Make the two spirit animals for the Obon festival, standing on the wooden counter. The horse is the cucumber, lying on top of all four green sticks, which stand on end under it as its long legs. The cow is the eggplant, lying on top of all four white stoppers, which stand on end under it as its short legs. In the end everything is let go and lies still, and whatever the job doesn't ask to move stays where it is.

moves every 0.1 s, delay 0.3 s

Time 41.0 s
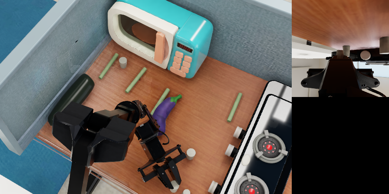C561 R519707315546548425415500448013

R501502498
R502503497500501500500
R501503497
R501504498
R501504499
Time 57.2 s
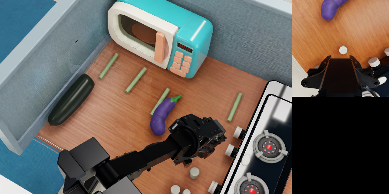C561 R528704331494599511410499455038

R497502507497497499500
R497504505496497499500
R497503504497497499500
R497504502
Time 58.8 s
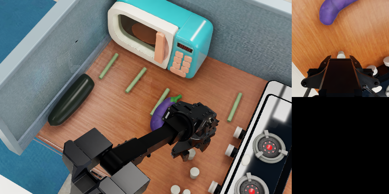C561 R528706335498600501414499450038

R501504498
R501508496500501500500
R500507497
R501506498
R501507498
R501508497
R501509498
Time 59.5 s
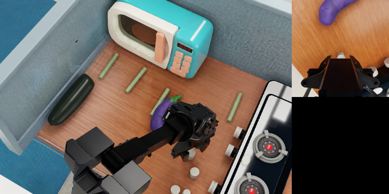C561 R528707336498600501414499450038

R500509498
R500506498
R500503497499501501472
R501501498500501500472
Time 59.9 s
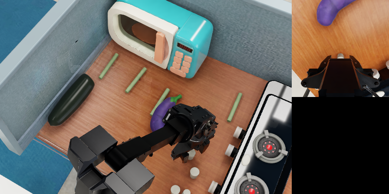C561 R528710336499600501414499449038

R501501499500501500484
R501501498
R500502498
hold
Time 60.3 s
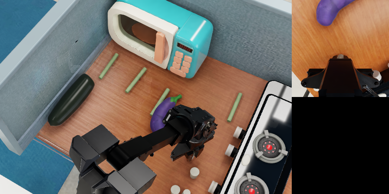C561 R528711336498600501414499449013

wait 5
R498494500500498500500
R496487501501496500500
R493485499501494501500
R492486498501491500500
R491487496500488500500
R490489493501486499500
R490490492501486499500
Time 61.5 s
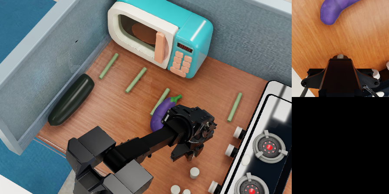C561 R527709335499600502416500445012

R490491492501485499500
R493494492501488499500
R496497492500492500500
R499501495500495500500
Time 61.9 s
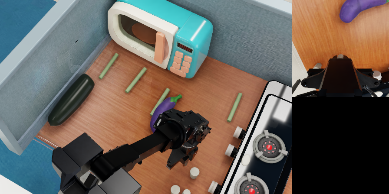C561 R523706331498600500428499430012

R500503497500497500500
R500504498
R500502500500498500500
R501502500
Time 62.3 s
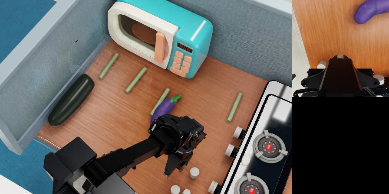C561 R521707328498600499436498423012

R502504500
R502505500
R501503500
hold
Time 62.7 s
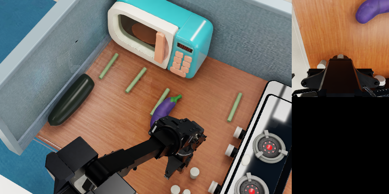C561 R521708328498600499437498422012

hold
hold
R501501499
R502503498500501500500
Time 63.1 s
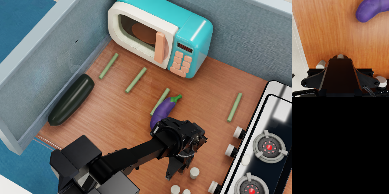C561 R522709327498600499437498422012

R502503498
R502503499
R501502500
R501502501
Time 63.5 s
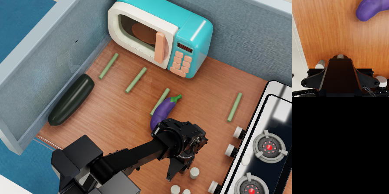C561 R522710327498600500437498422012

R501502501
hold
R500500501501500500517
R501500501501500500517
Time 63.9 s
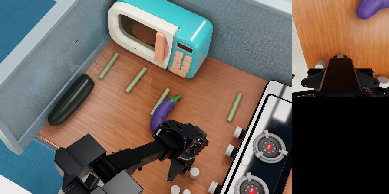C561 R523711327497600499437498423012

R500500500500500500510
hold
hold
hold
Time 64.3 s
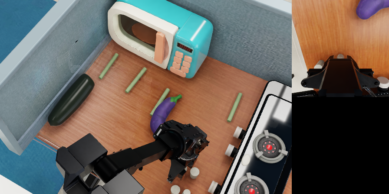C561 R523711327498600500437498423028

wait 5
R501491503501501499500
R501482507
R499482508501504500524
R497484509502507501524
R495491511501510502513
R494496514500513503500
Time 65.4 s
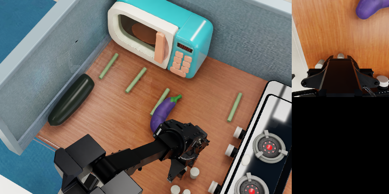C561 R523709327498600500435498424034

R493497515500514504500
R493496516501515504500
R494497516501516504500
R494497516501515503500
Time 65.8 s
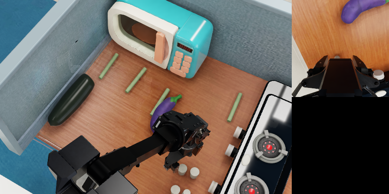C561 R522705331496600503422499437052

R493497516501515503500
R493497516501515504500
R493497515501515504500
R493497515501516503500
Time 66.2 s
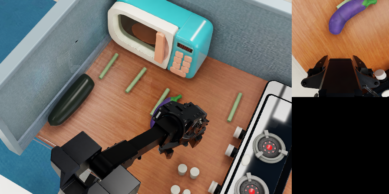C561 R521704337493600507409496459052

R493497516500515504500
R493497516501515504500
R493498516501515503500
R494497517502515503500
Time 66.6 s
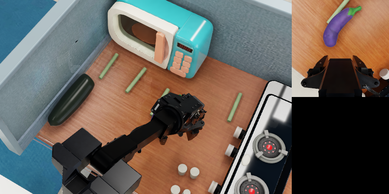C561 R519703343491599511402493483052

R494496518502515502500
R494496517502516502500
R494497518502515503500
R494497516502514503500
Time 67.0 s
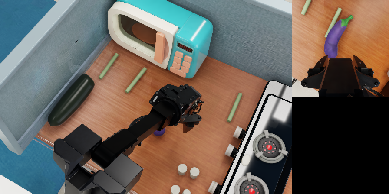C561 R518702349489598515401488507052

R495498511501508502500
R494501509500506502500
R494503508500508502500
R495503507500506501500
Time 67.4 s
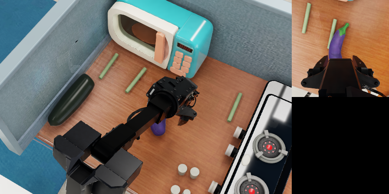C561 R516702354489598519406483529052

R496503507501504500500
R496504507501503501500
R497505506501502501500
R498505506
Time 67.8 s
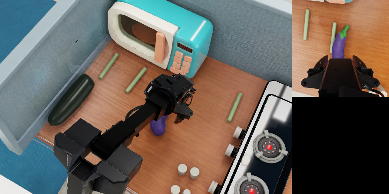C561 R515703356488597520409482538052

R498503505
R498501503
R499499503
R499498503
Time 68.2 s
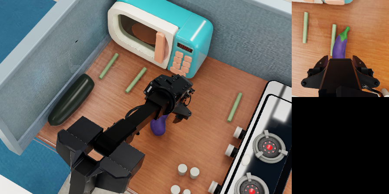C561 R514705358489597521411481541052

R498499503
R498499503
R499499502
hold
hold
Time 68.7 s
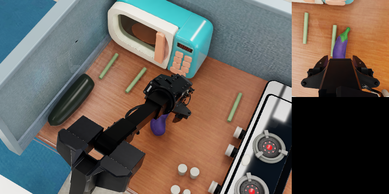C561 R514705358489597521411481541052

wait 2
R498505498
R496511496499499500500
R496513497
R496513498
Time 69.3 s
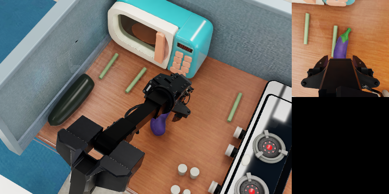C561 R514705359489597522411481541052

R497508498
R497507497
R498508498
R497508498
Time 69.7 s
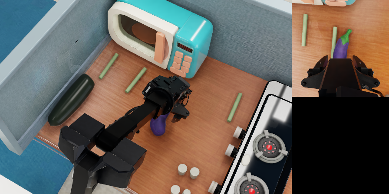C561 R514708359490597522411481541052

R497509498
R498509499
R498508498
R498504498499498500474
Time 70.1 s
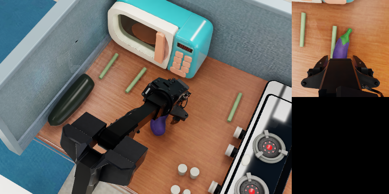C561 R513710360490597522411481541052

R498502498500498500474
R498502497500499500485
R499501498500499500494
R499501498499499500494
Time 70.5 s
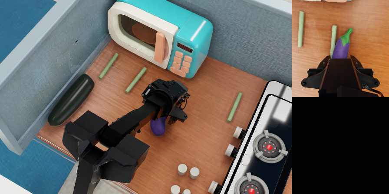C561 R513712360490597522411481541041

R499501499499500500494
R499501498499500500504
hold
hold
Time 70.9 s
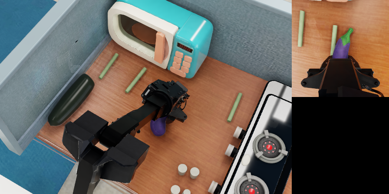C561 R513712360490597523410481540032

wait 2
R504491496
R508484492
R509479485500500499500
R510475480
R511477473501499499500
R511479469
R509486476501501501500
R510490475501500501500
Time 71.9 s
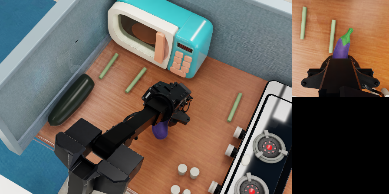C561 R514705354489597522409481538032

R510492468
R509492471500500500500
R510494471
R510496469500499500500
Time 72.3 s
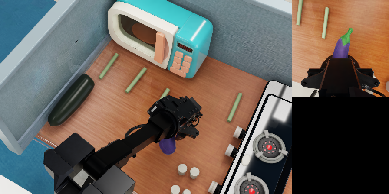C561 R517701343489597522408482535032

R510497470
R509498476501501500500
R507500480
R507500483501501499500
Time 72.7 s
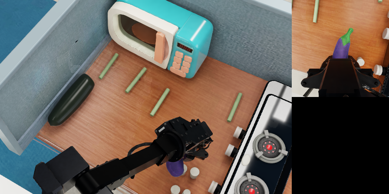C561 R521700331489597521407482532032

R506499488
R504502492
R503504493500501500500
R503505494
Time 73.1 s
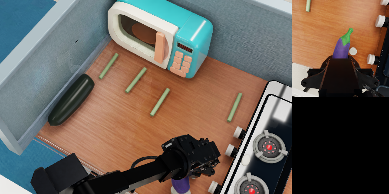C561 R523700323488597521407482531032

R504504495
R503505497
R503507498
R502507499
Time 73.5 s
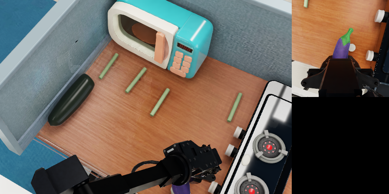C561 R523701321488597521407481531032

R502504500
R502502499
R502500499
R503500499
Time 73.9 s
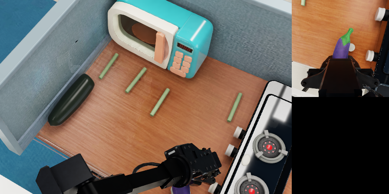C561 R523703321488597521407481531032

R503501500
R502500500
R502500499
R502500500
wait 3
